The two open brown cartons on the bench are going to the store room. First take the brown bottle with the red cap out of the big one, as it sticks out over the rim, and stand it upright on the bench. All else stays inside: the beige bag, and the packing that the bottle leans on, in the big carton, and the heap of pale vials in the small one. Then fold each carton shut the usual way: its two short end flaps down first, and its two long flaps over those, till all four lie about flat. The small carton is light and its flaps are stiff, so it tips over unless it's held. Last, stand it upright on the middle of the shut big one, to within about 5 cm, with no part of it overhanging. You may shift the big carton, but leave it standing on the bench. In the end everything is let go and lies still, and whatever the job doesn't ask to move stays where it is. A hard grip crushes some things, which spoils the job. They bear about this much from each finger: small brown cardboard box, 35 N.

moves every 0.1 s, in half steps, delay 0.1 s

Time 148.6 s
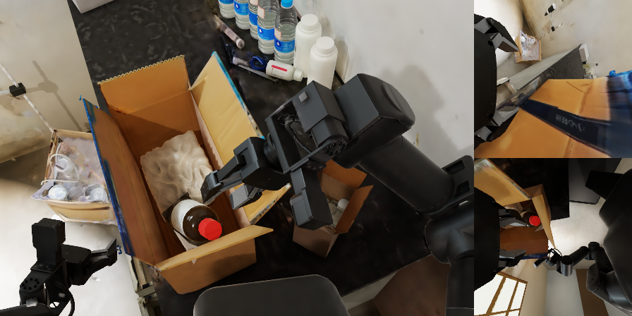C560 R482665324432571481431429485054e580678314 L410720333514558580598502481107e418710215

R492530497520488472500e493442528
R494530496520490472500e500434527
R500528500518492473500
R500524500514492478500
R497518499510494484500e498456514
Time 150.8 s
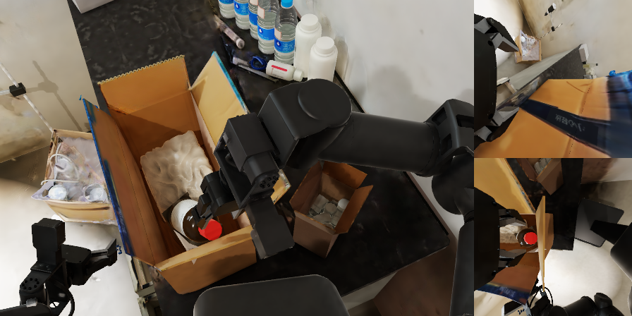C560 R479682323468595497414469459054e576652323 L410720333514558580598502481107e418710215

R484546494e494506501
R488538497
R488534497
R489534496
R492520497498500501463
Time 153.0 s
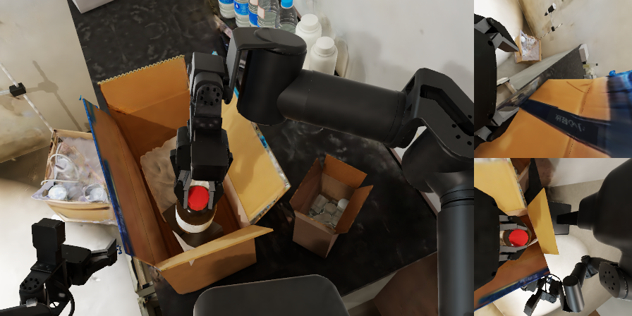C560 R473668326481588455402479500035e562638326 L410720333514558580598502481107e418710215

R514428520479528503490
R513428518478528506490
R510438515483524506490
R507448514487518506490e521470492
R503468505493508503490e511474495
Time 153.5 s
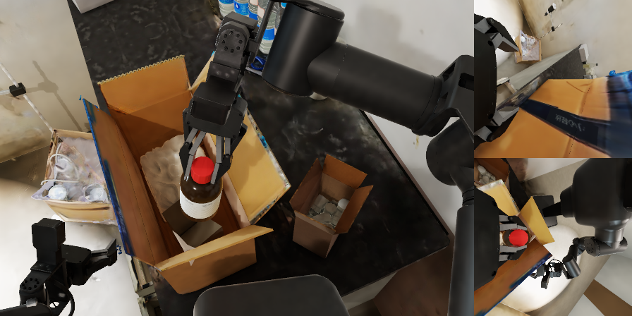C560 R476654330468578446406480527035e568631324 L410720333514558580598502481107e418710215

R503484505
R500490500
R499490498
R499490498
R499490498
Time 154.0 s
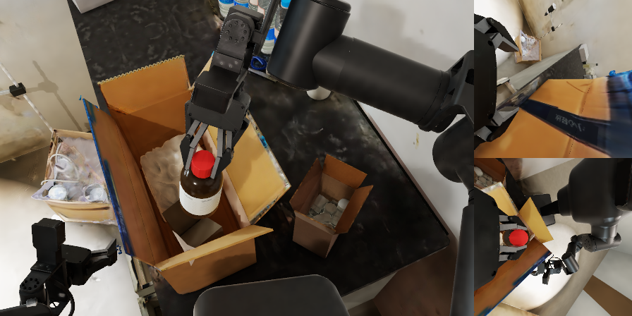C560 R477652331467577445407481530035e569629324 L410720333514558580598502481107e418710215

R499492498
R499494498
hold
hold
hold
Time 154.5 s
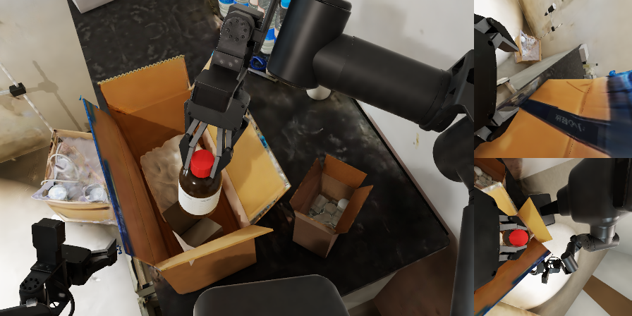C560 R476651331466577445407480529035e570628323 L410720333514558580598502481107e418710215

hold
R505486515504508498490
R510472529507516497490
R516452548512528497490
R520442559513534494490
R524440564513534494490
R525444561513532494490
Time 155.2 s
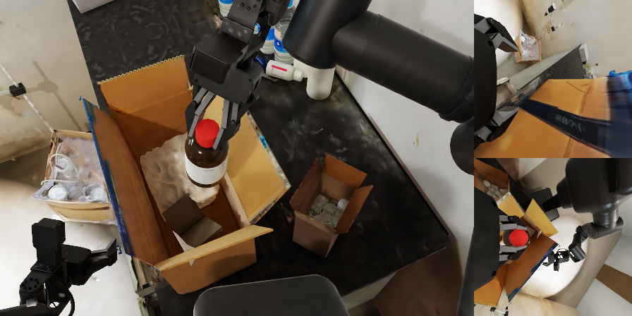C560 R480641341459581459414480547035e572621321 L410720333514558580598502481107e418710215

R526454558512530492490
R526458554510530493490
R529466555508528494490e506462481
R532468558508528494490
R538476559508528494490
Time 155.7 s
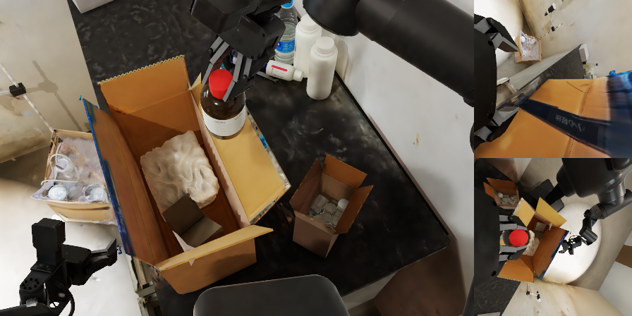C560 R486630355455586477428480566035e574611317 L410720333514558580598502481107e418710215

R541482558506528495490
R543498557504526494490
R544506559503524492490
R542522555498520492490
R539532552497518493490
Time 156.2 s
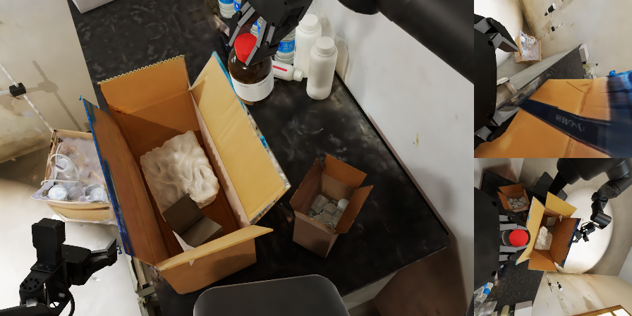C560 R496628369456589490443481580035e575608315 L410720333514558580598502481107e418710215

R531546545495514494490
R526554541493512495490
R520562537491508495490
R517566534492508497490
R512568530492506497490e493522512
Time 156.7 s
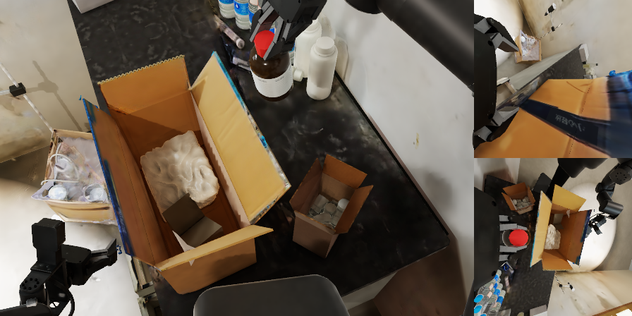C560 R503639379458590490451487586035e574613318 L410720333514558580598502481107e418710215

R509568527492504497490e488522512
R507570523492504497490
R505572520491504500490
R503576516491504500490
R502578517491504500490
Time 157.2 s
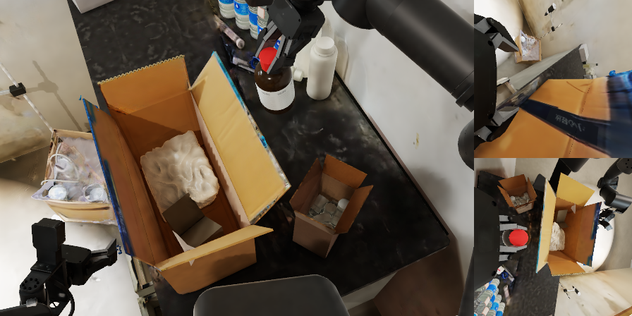C560 R504655385457589485454493589035e572620321 L410720333514558580598502481107e418710215

R500572513494504501490
R502572513494504501490
R505574511494504501490
R505574511494504501490
R505572506495504503490
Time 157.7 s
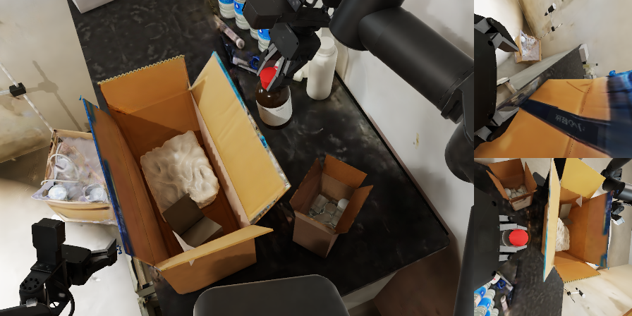C560 R504673389455587482457496590035e571629323 L410720333514558580598502481107e418710215

R505572506495504503490
R509574505493504503490
R508576507495504503490
R506574504495504503490
R508574503495504504490
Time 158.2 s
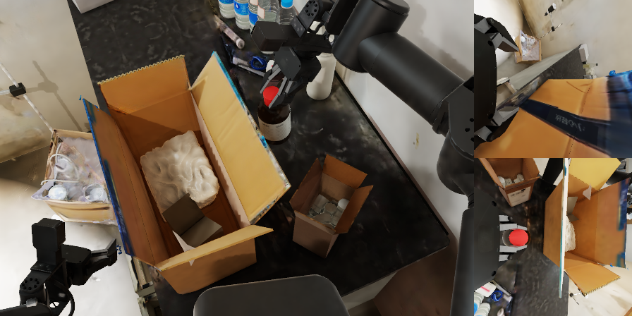C560 R506690391450585481461498592035e571639325 L410720333514558580598502481107e418710215

R508576503495504504490e500554500
R510574502495506503490
R506560499495504504490
R504548498497502504490
R503540501
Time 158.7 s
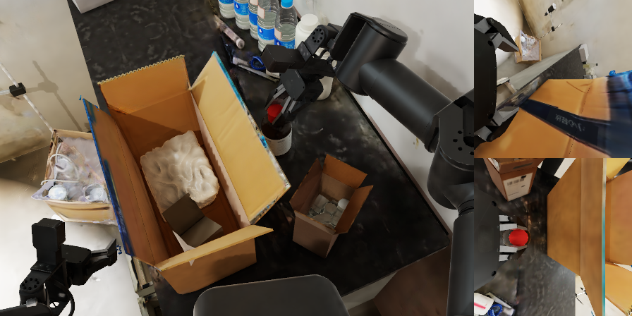C560 R508706392446582481465499594035e571649325 L410720333514558580598502481107e418710215

R499534498
R499528498498500501490
R501524497
R501520497
R499516498
